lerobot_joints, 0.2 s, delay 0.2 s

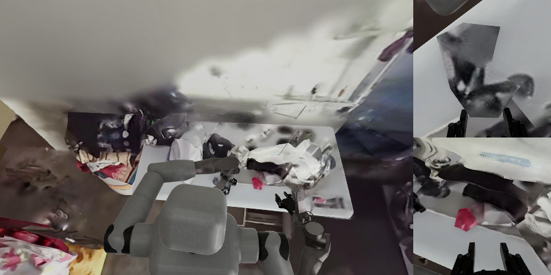R joints -60 21 49 -128 26 21 41, 273 -395 124, 79 24 -57, 30 -95 0, 38. L joints -68 -11 93 -62 43 -47 -70, 378 -146 18, 14 -4 -99, 56 83 5, 55. Camera -103 -25 1227, 53 1 -85, 5 -100 2
{"right_j1.pos": -59.6, "right_j2.pos": 20.6, "right_j3.pos": 49.1, "right_j4.pos": -127.6, "right_j5.pos": 26.0, "right_j6.pos": 21.1, "right_j7.pos": 40.9, "right_grip.pos": 54, "left_j1.pos": -67.8, "left_j2.pos": -10.7, "left_j3.pos": 92.8, "left_j4.pos": -62.0, "left_j5.pos": 42.8, "left_j6.pos": -47.4, "left_j7.pos": -69.8, "left_grip.pos": 78}

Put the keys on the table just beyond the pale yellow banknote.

{"right_j1.pos": -59.6, "right_j2.pos": 20.6, "right_j3.pos": 49.1, "right_j4.pos": -127.6, "right_j5.pos": 26.0, "right_j6.pos": 21.1, "right_j7.pos": 40.9, "right_grip.pos": 54, "left_j1.pos": -73.5, "left_j2.pos": -10.2, "left_j3.pos": 97.0, "left_j4.pos": -64.2, "left_j5.pos": 36.6, "left_j6.pos": -45.0, "left_j7.pos": -68.2, "left_grip.pos": 20}
